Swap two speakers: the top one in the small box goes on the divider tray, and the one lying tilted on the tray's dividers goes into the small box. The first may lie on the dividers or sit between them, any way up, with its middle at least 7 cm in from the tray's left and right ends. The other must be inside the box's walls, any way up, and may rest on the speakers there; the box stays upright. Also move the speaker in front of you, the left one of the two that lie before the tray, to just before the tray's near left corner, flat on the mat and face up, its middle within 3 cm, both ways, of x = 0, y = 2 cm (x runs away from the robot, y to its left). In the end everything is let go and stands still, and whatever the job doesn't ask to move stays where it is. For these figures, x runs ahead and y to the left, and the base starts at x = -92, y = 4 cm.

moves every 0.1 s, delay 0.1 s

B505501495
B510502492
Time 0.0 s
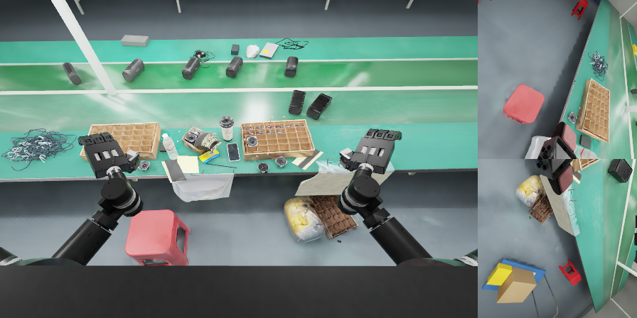C556 R626695379489564576599500514117e621650261 L372696378517563576598494483122e377651261 E500556

B515503490
B519504488
B521505487
B522505487
B522505486
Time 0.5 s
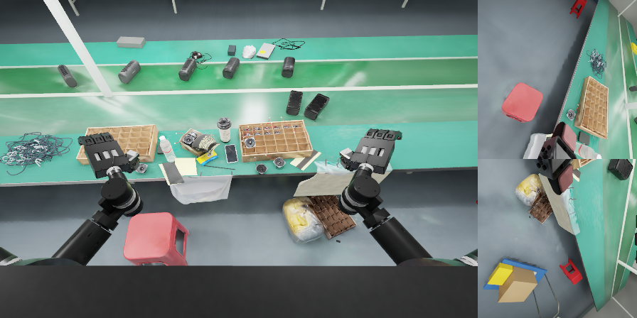C555 R630693377490564577599500512117e624648259 L376694379518563576598494482122e379649262 E500556

B522505486
B522505485
B522506485
B522506485
B522506485
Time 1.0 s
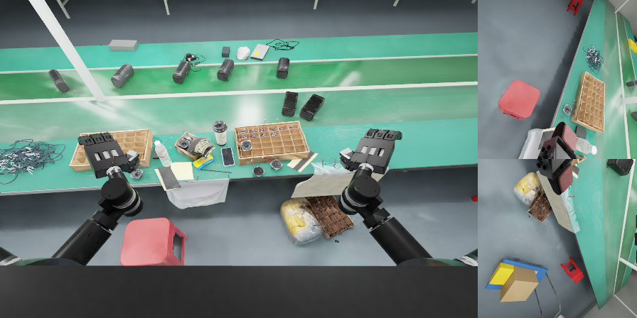C556 R623692376490564577599500513117e617648258 L369693378518563576598494482122e372648261 E500556

B523506485
B523506485
B523506485
B523506485
B522505485
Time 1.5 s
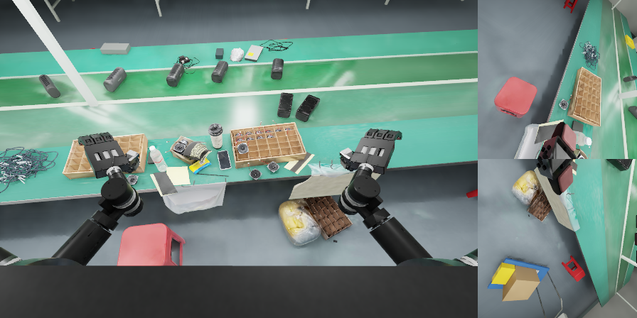C556 R628696376490564576599500513117e622652257 L374698376517563576598494483122e377652259 E500556

B522505485
B522505485
B522506485
B522506485
B522506486
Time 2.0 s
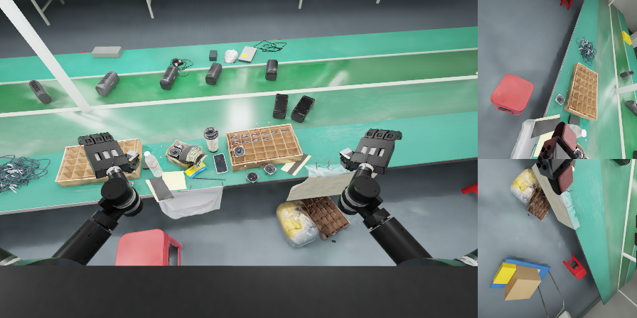C556 R625695376489564576599500514117e620651258 L371696375517563576598494483122e375651258 E500556

B522506485
B522506485
B522506485
B522506485
B523506485
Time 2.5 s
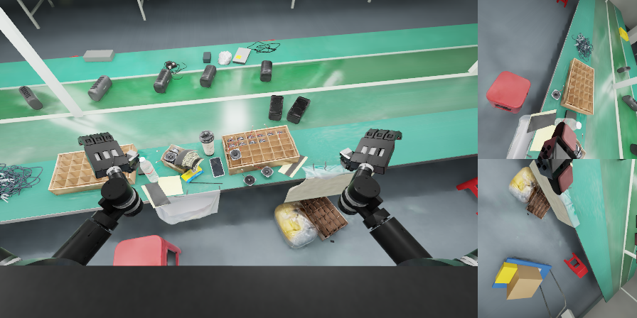C556 R628695380489564576599500514117e623651261 L374696378517563576598494484122e379651261 E500556

B523506485
B523506485
B522506485
B522506485
B522506486
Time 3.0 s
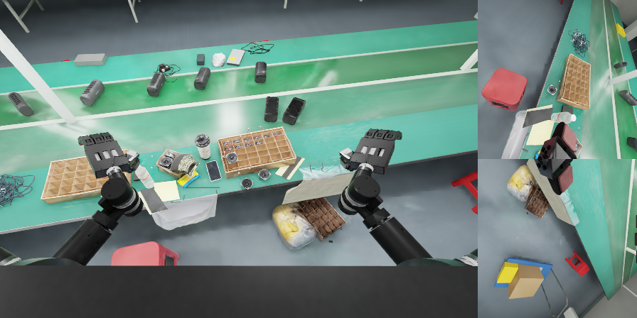C556 R627699376490564577599500513117e621654258 L373700377518563576598494482122e376655260 E500556

B522506485
B522506485
B522506485
B522506485
B522506485
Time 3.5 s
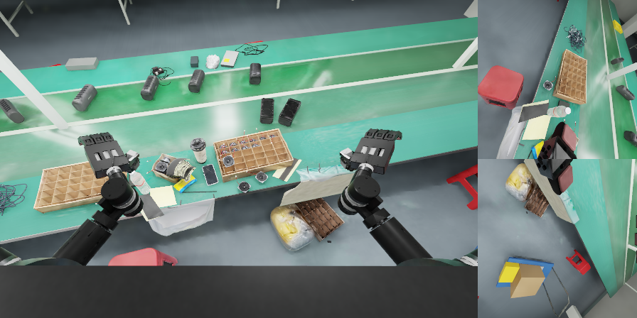C556 R626695383490564576599500513117e620651264 L372696382517563576598494483122e376651265 E500556

B522506485
B522506485
B522506485
B522506485
B522506485
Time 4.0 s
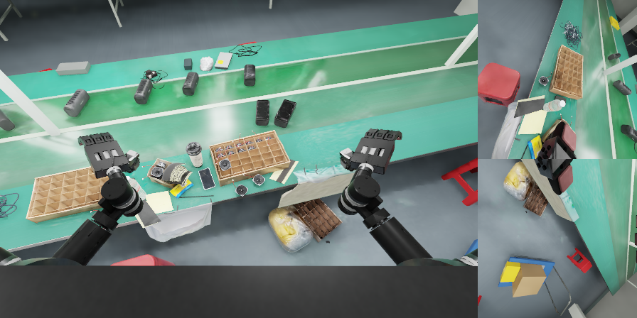C556 R627697378489564576599500514117e623652259 L374698376517563576598494484122e378653259 E500556

B522506485
B522506485
B522506485
B522505485
B523505485
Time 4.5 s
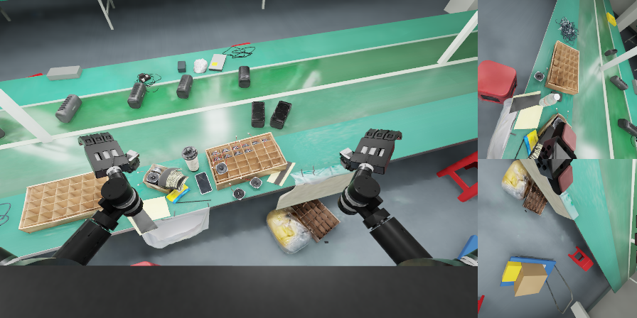C556 R629696376490564576599500513117e624652258 L375697376517563576598494483122e379652259 E500556

B523505485
B523505486
B523505485
B522504486
B522504485
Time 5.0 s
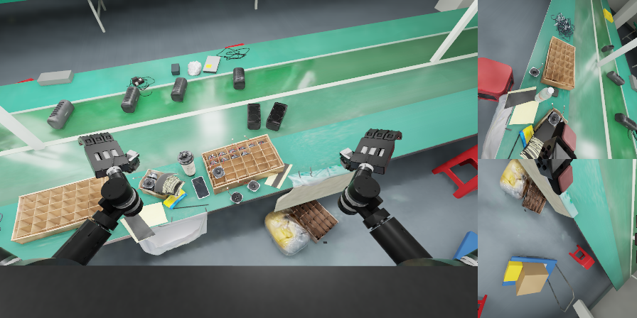C556 R625695377489564576599500514117e620651258 L371697375517563576598494483122e375651258 E500556

B522504485
B522504485
B523504485
B523503485
B523503485
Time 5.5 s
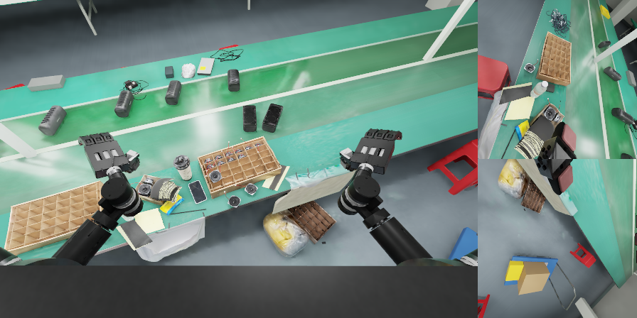C556 R627695376491564577599500512117e620651258 L373696379518563575598494482122e375651262 E500556

B523503485
B523503485
B523503485
B523504485
B523504485
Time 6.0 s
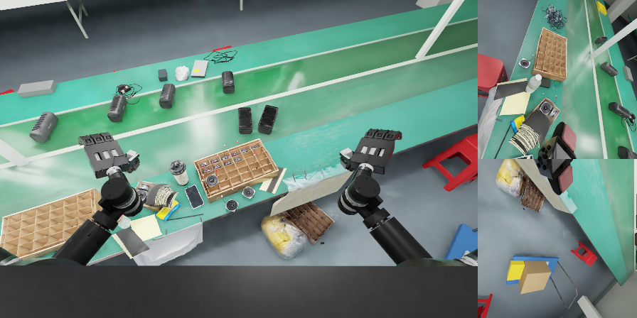C556 R625695378489564576599500514117e621651260 L372696375516563576599494484122e377651258 E500556

B523504485
B523503485
B523503485
B523503485
B523503485
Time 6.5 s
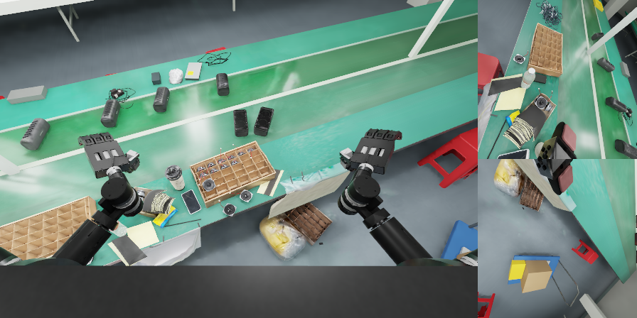C557 R627698376489564576599500514117e623654258 L373700374516563576598494484122e378654257 E500556

B523504485
B523504485
B523504486
B523504485
B523504485
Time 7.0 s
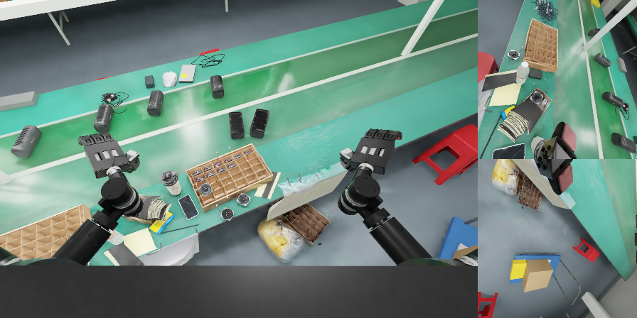C556 R625695379490564576599500513117e620651260 L372696378517563576598494483122e375651261 E500556

B522503485
B522503485
B522503485
B523504485
B523504485
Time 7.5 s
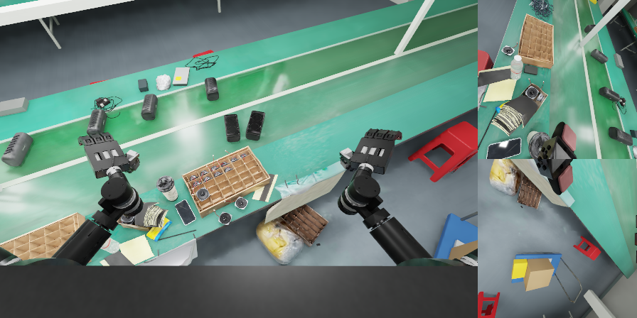C556 R630696378490564576599500513117e625652260 L376697379517563576598494483122e380652262 E500556

B523504485
B523504485
B523504485
B523504486
B518503489
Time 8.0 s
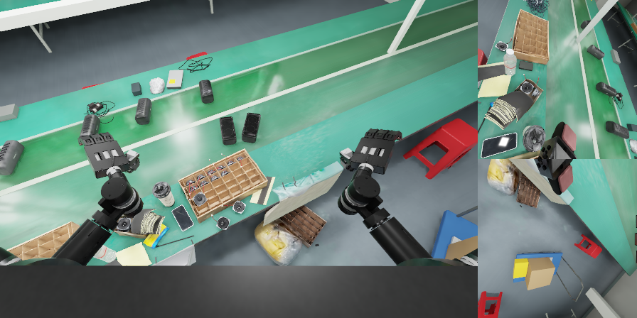C556 R627696372490564576599500513117e621652254 L373697372517563576598494483122e376652255 E500556

B513502492
B508501495
B505500497
hold
hold
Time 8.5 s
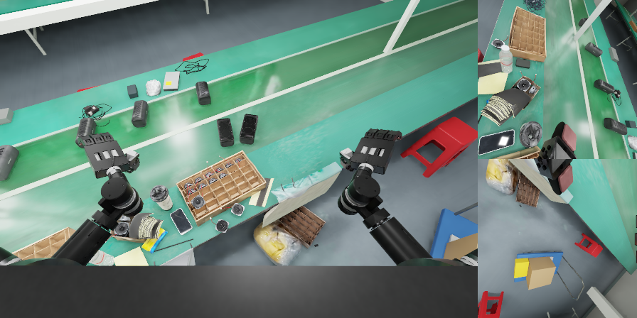C556 R630695376489564576599500514117e626651258 L376697373516563576599494484122e381651256 E500556

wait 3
L501498501e500500499
L505495503502502499500e501501497
L510491506504505498500e502502492
L512488508505507499500e503503488
L514483509506508498500e505503486
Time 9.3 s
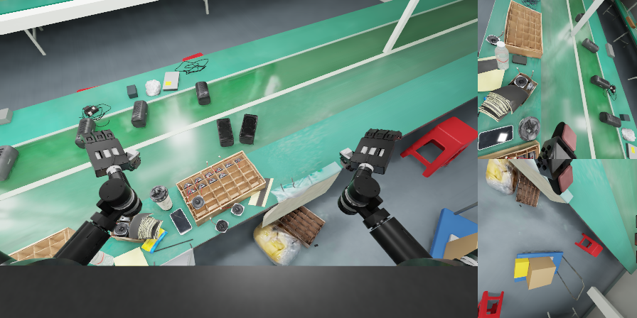C556 R630695376489564576599500514117e626651258 L379694376521560577597493479122e382652254 E500556

L516479508507510498500e505503482
L516475507507511499500e506503480
L514472505507511500500e507503478
L511470502508511500500e507503476
L507470498507511501500e507502473
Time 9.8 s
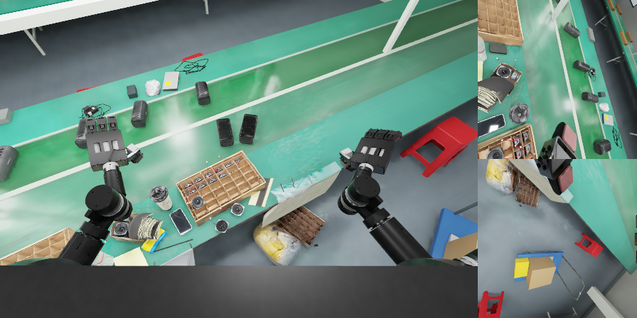C556 R627695376489564576599500514117e623651258 L385680381539548579591496458122e382654244 E500556

L503471494506511503500e507501472
L498474489505511505500e507500470
L492479484502511507500e507499469
L487485479500510508500e506498470
L483491475498508509500e506497470
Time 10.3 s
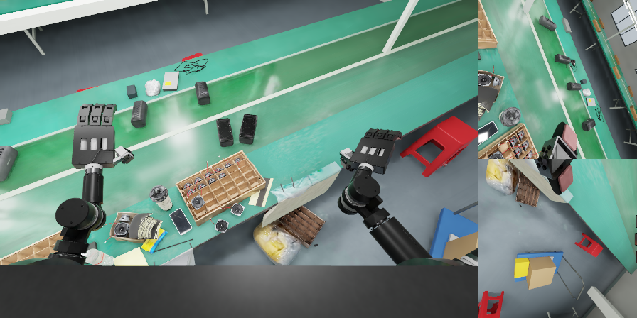C556 R627695376489564576599500514117e623651258 L385666376552545572579507439122e385654229 E500556

L478499471495507511500e506496471
L474505466492506511500e506495471
L470511462489505512500e506494472
L468515459488504510500e505493473
L465518457487502510500e504493475
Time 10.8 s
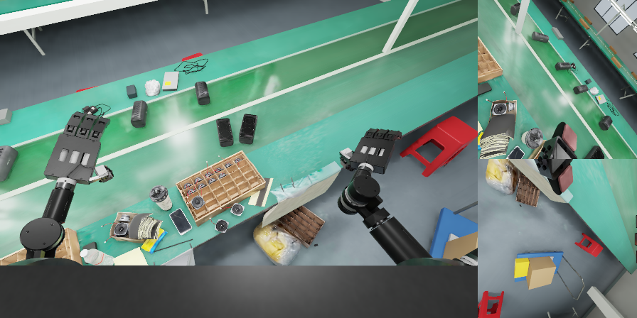C556 R627695376489564576599500514117e623651258 L373667358550565558568512428122e388651214 E500556

L465519455486501509500e503493477
L466519455486500509500e503493479
L468517457487499507500e503493482
L472515461488499506500e502494485
L477512467490499505500e501495488
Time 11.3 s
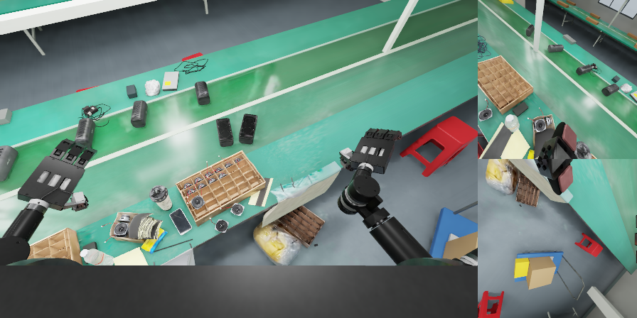C556 R627695376489564576599500514117e623651258 L356677335539584538566504425122e390648204 E500556

L483508475493499503500e501496491
L490504486496499502500e501498495
L496501495e501499498
hold
hold
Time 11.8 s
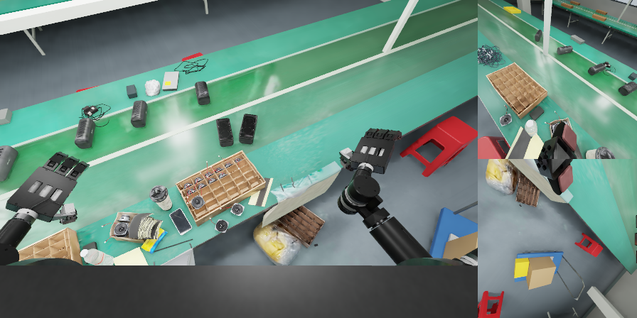C556 R627695376489564576599500514117e623652258 L349680327535589531567500425122e390648201 E500556

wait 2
R500507500e500507500 L500507500e500507499
R500514500e500514500 L500514500e500514499
R500518500e500517500 L500518500e500516499
R500517500e500517500 L501517500e500516499
R500518500e500518500 L500518500e500518499
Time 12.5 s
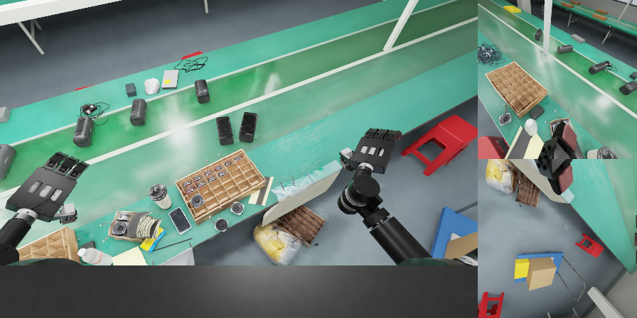C556 R626699380490564576599500513117e620655262 L348684333535589531566500425122e387651207 E500556

R500518500e500518500 L500518500e500518500
R500518500e500518500 L500518500e501518500
R500517500e500518500 L500518500e501517500
R500517500e500518500 L500518500e500517500
R500518500e500518500 L500518500e500518499
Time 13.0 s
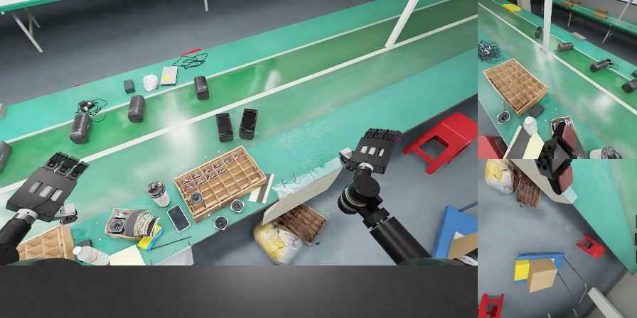C556 R625695377489564576599500514117e620650259 L347679329535589531566500425122e387646203 E500556

R500518500e500518500 L500518500e500518500
R500518500e500518500 L500518500e500518500
R500518500e500518500 L500518500e500518500
R500518500e500518500 L500518500e500518500
R500518500e500518500 L500518500e500517500
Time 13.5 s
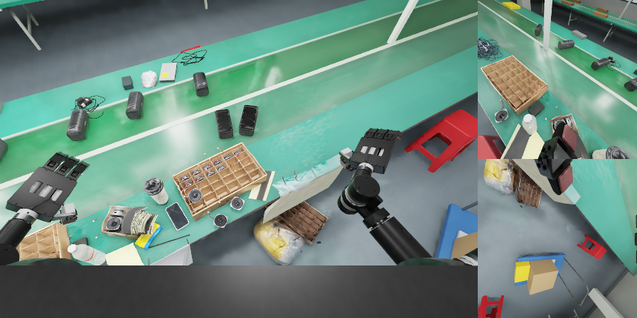C555 R627694383489564576599500514117e623650265 L350679333535589531567500425122e391646207 E500556

R500518500e500518500 L500518500e500517500
R500518500e500518500 L500517500e500518500
R500518500e500518500 L500517500e500518500
R500517500e500518500 L500518500e500518500
R500517500e500518500 L500518500e500518500
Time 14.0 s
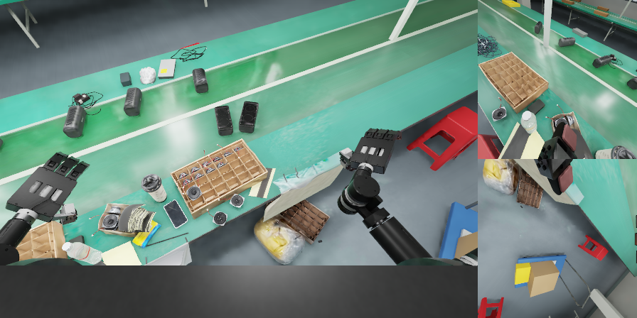C556 R626697378490564576599500513117e621653260 L348682331535589531566500425122e388649204 E500556

R500518500e500518500 L500518500e500518500
R501518500e500518500 L500518500e500517500
R501518500e500518500 L500518500e500517500
R500518500e500518500 L500518500e500518500
R500518500e500518500 L500518500e500518500
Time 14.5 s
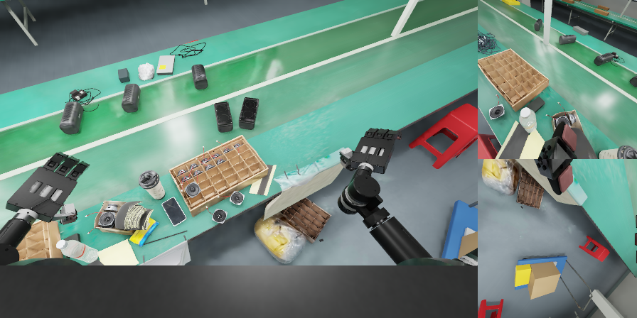C555 R628690381489564576599500514117e623646262 L350675332535589531566500425122e390642206 E500556

R500518500e500518500 L500518500e500518500
R500518500e500518500 L500518500e500518500
R500518500e500518500 L500518500e500518500
R500518500e500517500 L500517500e500517500
R500518500e500517500 L500517500e500517500
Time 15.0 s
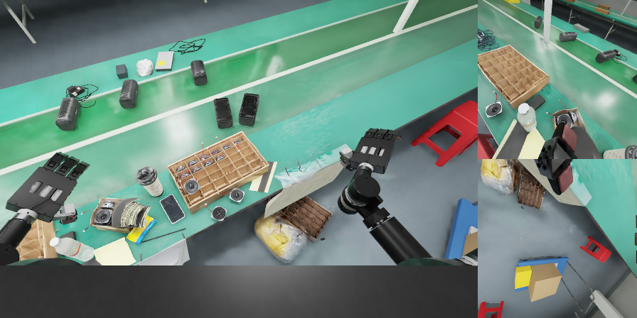C556 R625696380489564576599500514117e621651262 L348680331535589531566500425122e388647205 E500556

R500517500e500518500 L500518500e500518500
R500518500e501518500 L500518500e500518500
R500518500e500518500 L500518500e500518500
R500517500e500518500 L500518500e500518500
R500518500e500518500 L500518500e500518500
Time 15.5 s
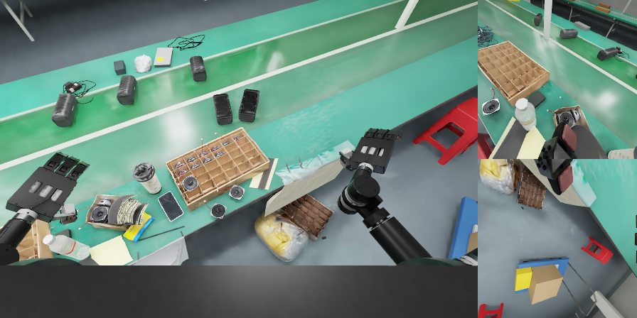C556 R626697375489564576599500514117e621653257 L348682326535589531566500425122e388649200 E500556

R500518500e500518500 L500518500e500518500
R500518500e500518500 L500518500e500518500
R500518500e500518500 L500518500e500518500
R500518500e500518500 L500518500e500517500
R500518500e500518500 L500518500e500517500
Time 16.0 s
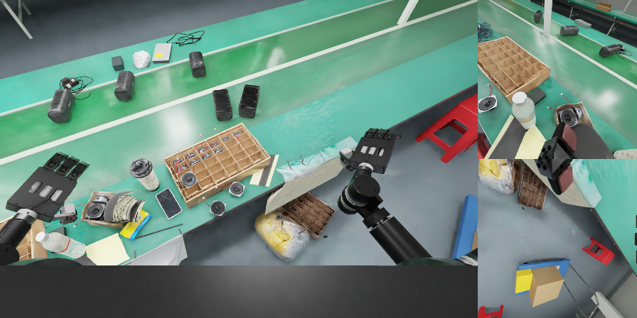C556 R625695377489564576599500514117e621651259 L348680328535589531566500425122e388647202 E500556

R500518500e500518500 L500517500e500518500
R500518500e500518500 L500517500e500518500
R500518500e500518500 L500518500e500518500
R500518500e500518500 L500518500e500518500
R500518500e500518500 L500518500e500518500
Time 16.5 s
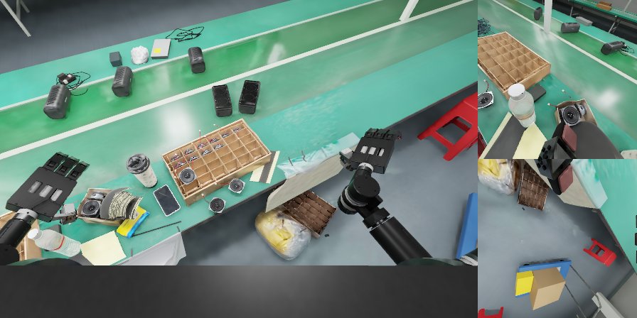C556 R629697376490564576599500513117e623652258 L351681329535589531566500425122e391648203 E500556

R500517500e500518500 L500518500e500517500
R500517500e500517500 L500518500e500517500
R500518500e500518500 L500518500e500518500
R500518500e500518500 L500518500e500518500
R500518500e500518500 L500518500e500518500
